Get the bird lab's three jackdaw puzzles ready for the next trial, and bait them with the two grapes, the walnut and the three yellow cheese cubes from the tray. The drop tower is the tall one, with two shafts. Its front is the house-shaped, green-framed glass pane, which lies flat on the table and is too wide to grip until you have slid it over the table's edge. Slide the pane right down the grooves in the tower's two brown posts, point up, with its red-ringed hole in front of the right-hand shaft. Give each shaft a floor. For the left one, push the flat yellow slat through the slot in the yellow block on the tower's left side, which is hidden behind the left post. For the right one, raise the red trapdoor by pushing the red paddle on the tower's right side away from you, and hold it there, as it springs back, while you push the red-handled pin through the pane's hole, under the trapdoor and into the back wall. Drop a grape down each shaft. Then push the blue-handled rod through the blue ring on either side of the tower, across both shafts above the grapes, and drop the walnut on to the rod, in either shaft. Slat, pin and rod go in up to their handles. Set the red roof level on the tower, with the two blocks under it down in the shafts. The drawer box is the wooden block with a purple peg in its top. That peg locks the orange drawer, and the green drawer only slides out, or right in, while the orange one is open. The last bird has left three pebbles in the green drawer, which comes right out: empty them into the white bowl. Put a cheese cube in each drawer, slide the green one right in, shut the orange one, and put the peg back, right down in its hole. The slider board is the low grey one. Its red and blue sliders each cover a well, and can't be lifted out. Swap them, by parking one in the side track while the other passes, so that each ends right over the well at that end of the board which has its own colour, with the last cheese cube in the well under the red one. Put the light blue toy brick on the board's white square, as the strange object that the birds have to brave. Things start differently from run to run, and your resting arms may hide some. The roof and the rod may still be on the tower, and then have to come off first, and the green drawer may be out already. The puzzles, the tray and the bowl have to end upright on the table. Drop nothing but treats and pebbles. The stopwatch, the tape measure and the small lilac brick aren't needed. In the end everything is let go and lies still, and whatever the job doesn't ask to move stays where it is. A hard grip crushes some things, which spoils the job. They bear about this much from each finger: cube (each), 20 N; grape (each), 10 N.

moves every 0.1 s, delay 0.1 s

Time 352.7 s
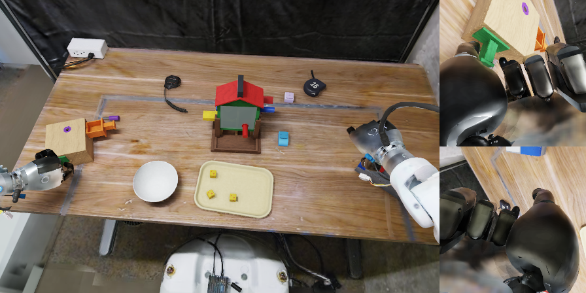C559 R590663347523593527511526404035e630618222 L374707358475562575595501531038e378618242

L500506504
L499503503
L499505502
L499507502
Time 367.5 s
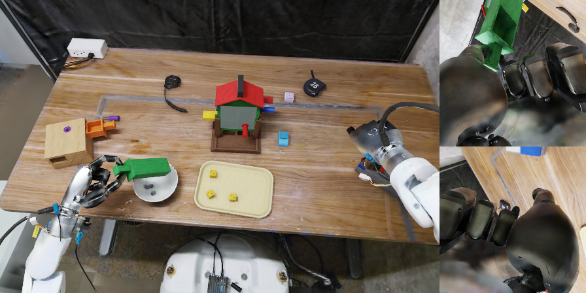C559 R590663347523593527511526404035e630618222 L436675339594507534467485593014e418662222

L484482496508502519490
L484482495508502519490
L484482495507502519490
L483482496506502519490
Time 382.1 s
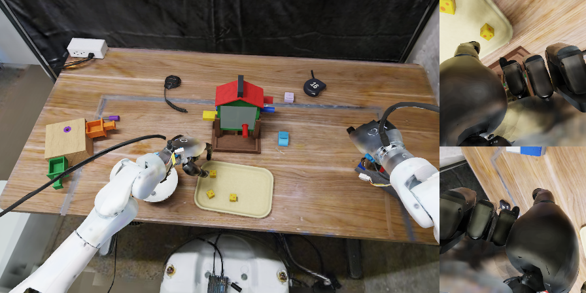C559 R590663347523593527511526404036e630618222 L490704357532595499506499600038e407659250

L504507500
L504507500499499499500
L504507500
L503506500
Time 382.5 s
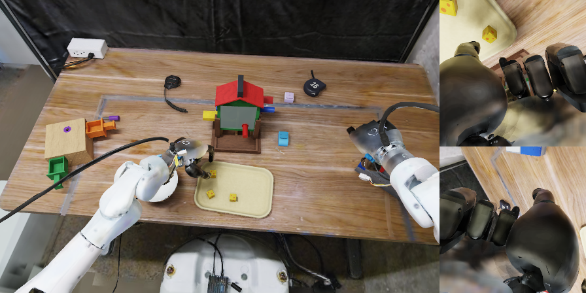C559 R590663347523593527511526404036e630618222 L492707357533594499505500600038e409660250

L502503500
hold
hold
hold
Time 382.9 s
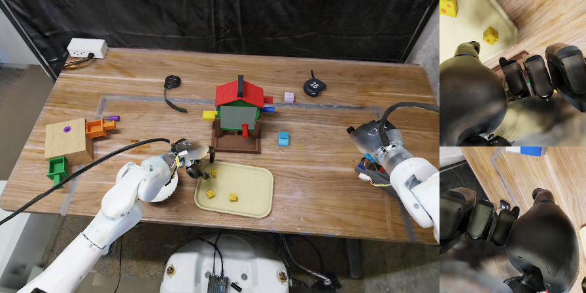C559 R590663347523593527511526404036e630618222 L492708357534594498504500600038e410660250

hold
L502509501
L503516501
L503517499
L503514499
L502512500
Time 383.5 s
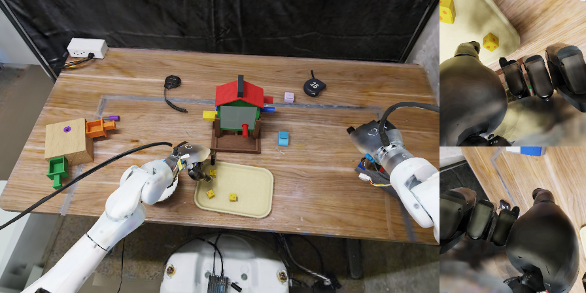C559 R590663347523593527511526404036e630618222 L493713357534594499504500600038e411661250

L502510500
L502508500
L502507500
L502505499
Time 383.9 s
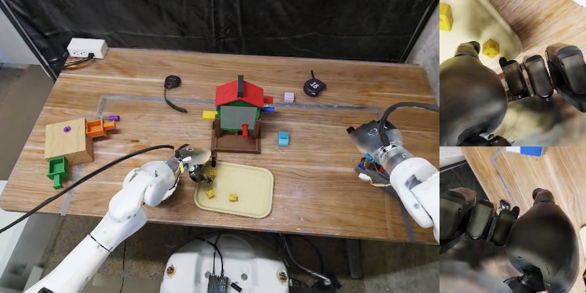C559 R590663347523593527511526404036e630618222 L494717357534594499504500600038e412662250

L501506499
L502506500
L501505499
L501502499500501500493
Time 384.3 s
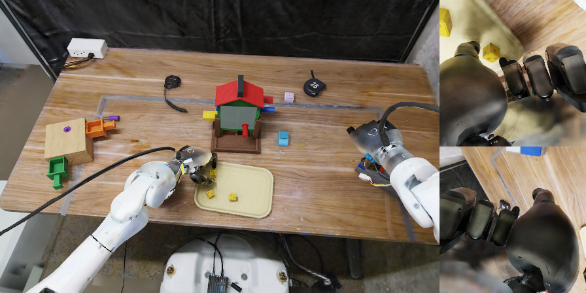C559 R590663347523593527511526404036e630618222 L494719357534594499504500600038e412662250

L501501500500501500493
L500501500500500500487
L500500500500500500487
L500500499500500500493
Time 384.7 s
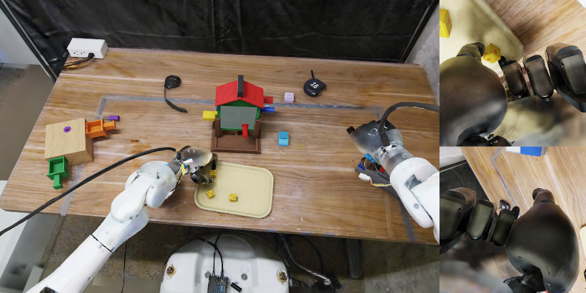C559 R590663347523593527511526404036e630618222 L494719357533594499505500600023e412662251

hold
hold
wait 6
L500485500
L500471500
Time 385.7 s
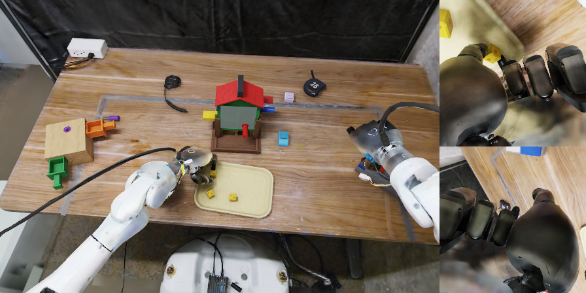C559 R590663347523593527511526404036e630618222 L494718357533594498505500600019e412662250

L490464502501499499500
L479466502501498499500
L468477502501496500500
L466484501501495500500
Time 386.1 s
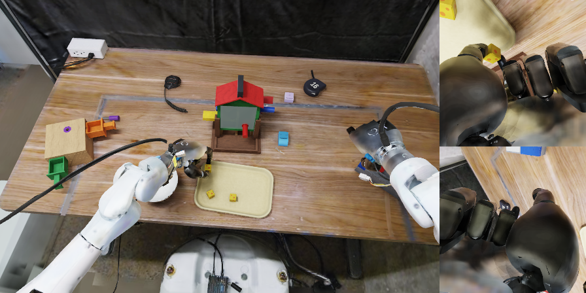C559 R590663347523593527511526404036e630618222 L489707357534594499503500600019e408660249

L463490499500495501500
L463491499500496501500
L463492499500496500500
L463493500500495500500
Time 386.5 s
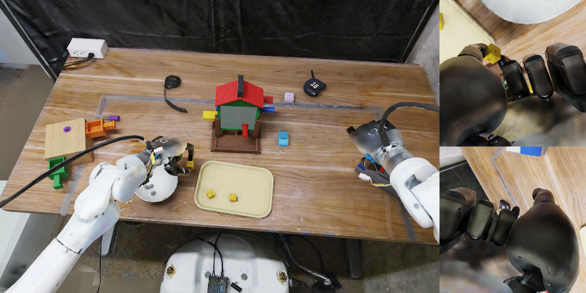C559 R590663347523593527511526404036e630618222 L475703357534594501497500600019e402656244

L462494500500495501500
L463494499501496500500
L462494499501496500500
L460497499500495501500
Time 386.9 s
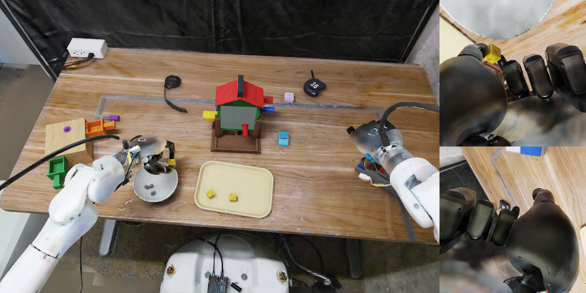C559 R590663347523593527511526404036e630618222 L462700357534594503491500600019e398652239

L460497500500495501500
L461496500500495500500
L461497500500495500500e498495488
L461497499500495501500
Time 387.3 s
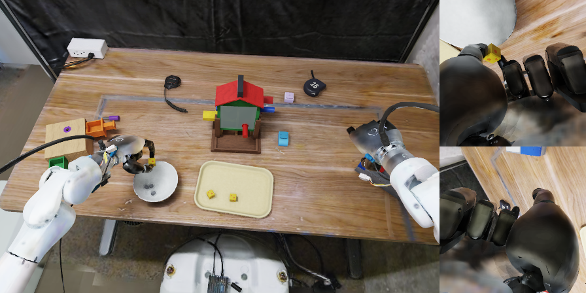C559 R590663347523593527511526404036e630618222 L447698357534594505485500599019e395648234

L461497499500495500500
L461497499500495500500
L460497499500495500500
L461496499500495500500
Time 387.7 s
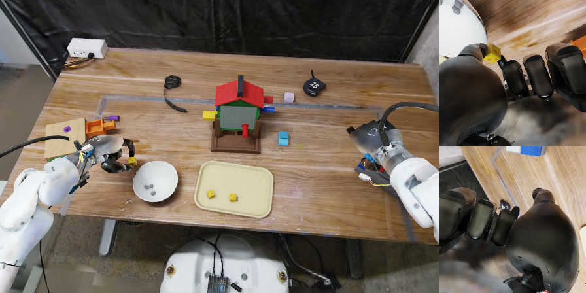C559 R590663347523593527511526404036e630618222 L433697357533594507479500598018e394646230

L461496499500495501500
L461496499500495501500
L461496499500495500500
L461496499500495500500
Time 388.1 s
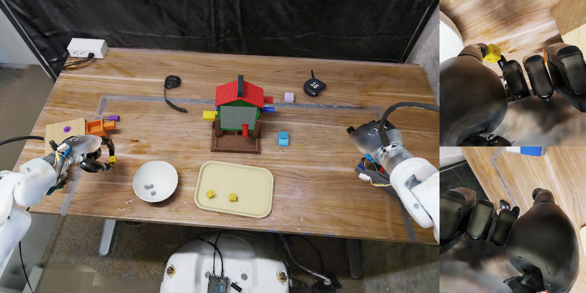C559 R590663347523593527511526404036e630618222 L418696357533594509473500596018e392644228

L461496499500495500500
L461497499500495500500
L461497499500495500500
L461497499500495500500
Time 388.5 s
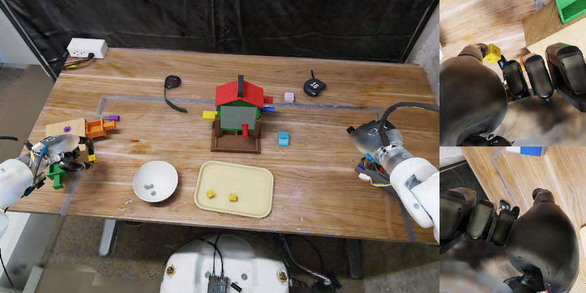C559 R590663347523593527511526404036e630618222 L404695357532594511467500594018e391642228

L461497499501496500500
L461497499501495500500
L461497499500495500500
L464496500500495500500
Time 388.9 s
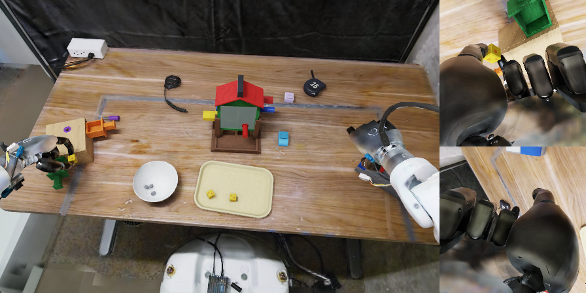C559 R590663347523593527511526404036e630618222 L389694357532594513462500592018e389640228

L476497501501497501500
L480499501501498500500
L480501500500498500500
L478501501500497500500
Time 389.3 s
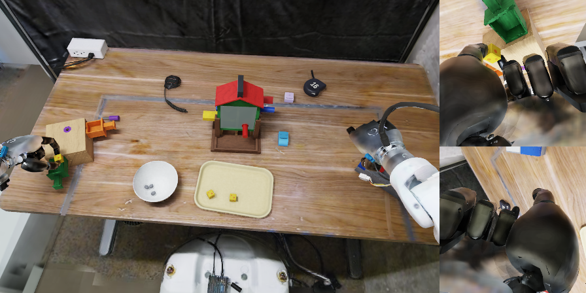C559 R590663347523593527511526404036e630618222 L380694357531594514458500591018e388639230

L485500501
L492503501
L496506502
L498508501
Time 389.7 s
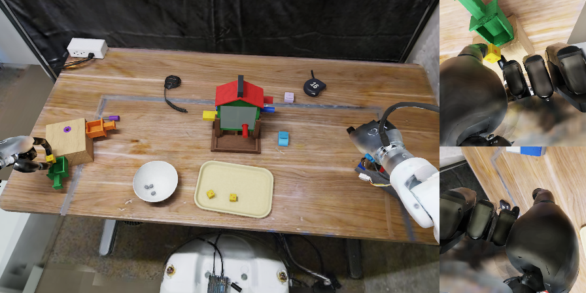C559 R590663347523593527511526404036e630618222 L374696357530594515456500590018e388638231

L499508501
L499508501
L499507501
L499507500
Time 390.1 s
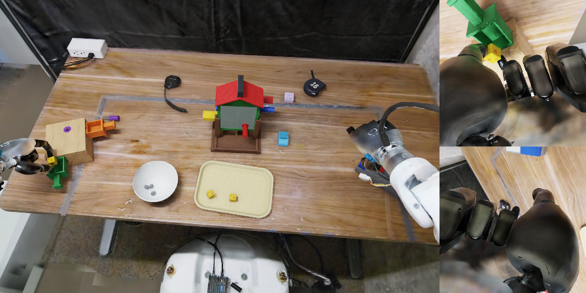C559 R590663347523593527511526404036e630618222 L374699357530594515456500590018e388639232

L500504501
L500502501
hold
hold
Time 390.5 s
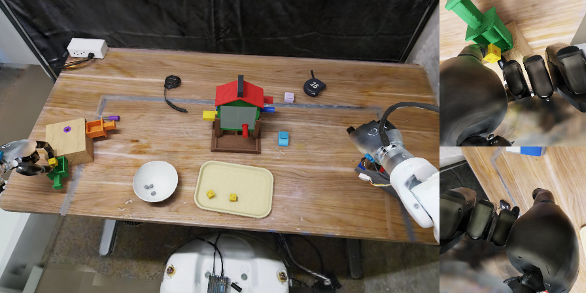C559 R590663347523593527511526404036e630618222 L374700358530594515456500590018e388639233

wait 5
L500500500500499500519
L500500500500499500519
L501500500500500500509
hold
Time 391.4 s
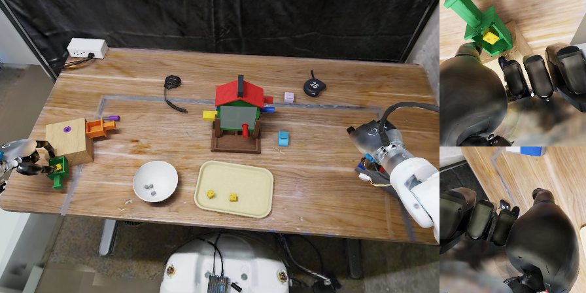C559 R590663347523593527511526404036e630618222 L374700358530594515456500590033e388639232

hold
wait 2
L500486499
L500472499500501502500
L500475496502507507500
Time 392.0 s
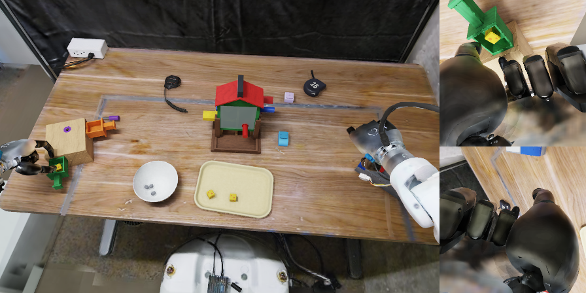C559 R590663347523593527511526404036e630618222 L374698357530594514456501590034e388639232

L501487493503512511500
L502500489502513512495
L501503489501513513495
L501504488501513513500
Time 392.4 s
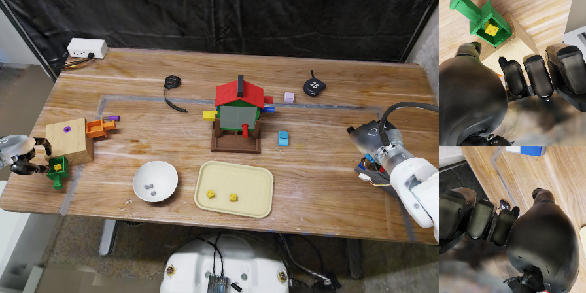C559 R590663347523593527511526404036e630618222 L375693355518597514472491595033e386635229

L502504489502513512500
L502504489502513512496
L503503490501514512500
L503503490501514512500
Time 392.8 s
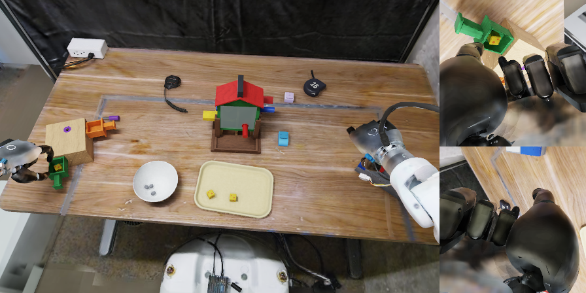C559 R590663347523593527511526404036e630618222 L375695350502599516492485599028e384632227

L503503490502513512500
L504503490502513512495
L505503490502514511495
L504503490502514511500
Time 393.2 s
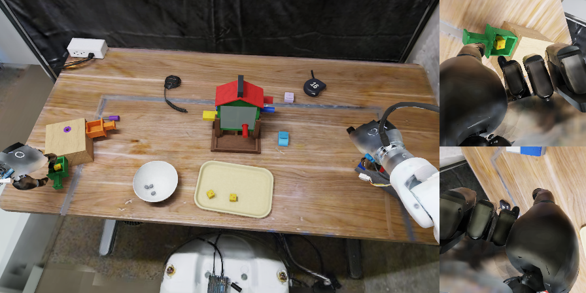C559 R590663347523593527511526404036e630618222 L375697346488597520515482597023e383629226

L503503490501513512500
L504502490501513512496
L505502490502514512495
L505503489502514512500
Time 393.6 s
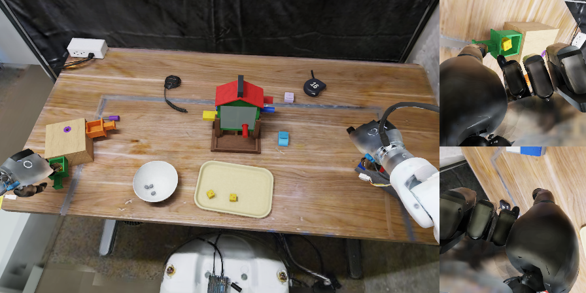C559 R590663347523593527511526404036e630618222 L376699342475593526536484592018e383626223

L506504489502513512500
L505504490502513512500
L505504489501513511500
L505504489501513511495
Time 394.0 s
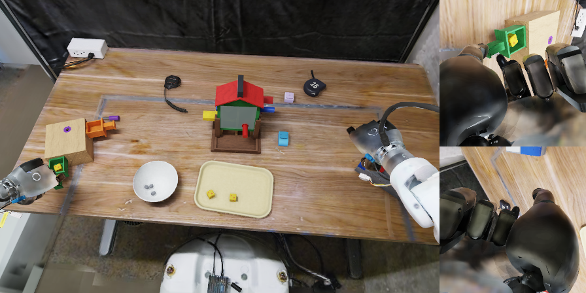C559 R590663347523593527511526404036e630618222 L377700338465587535556489582017e383623219

L504505490502514512495
L505510490502513512500
L505515489501512511500
L506522491500508506500
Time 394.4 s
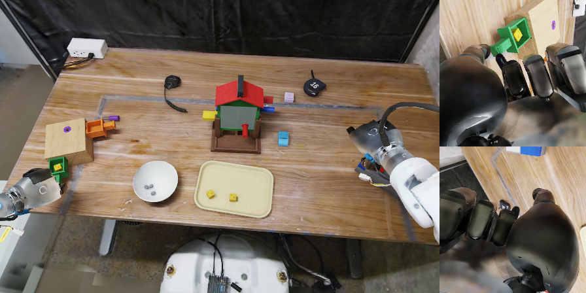C559 R590663347523593527511526404036e630618222 L377703335457578546571498570011e382620216

L504527494499503501500
L500518503
L497507511
L496499519
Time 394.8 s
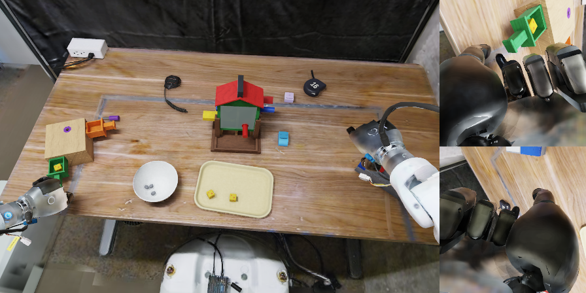C559 R590663347523593527511526404036e630618222 L378710334457577547575501566011e382621217

L494499520
L493499522
L494499522
L495499518
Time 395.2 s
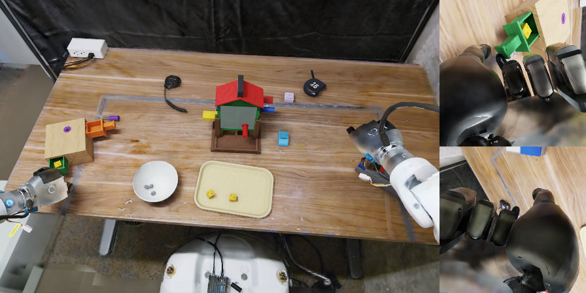C559 R590663347523593527511526404036e630618222 L376710342457577548575501566011e381621224

L495500514
L496500512
L497499511
L497499510
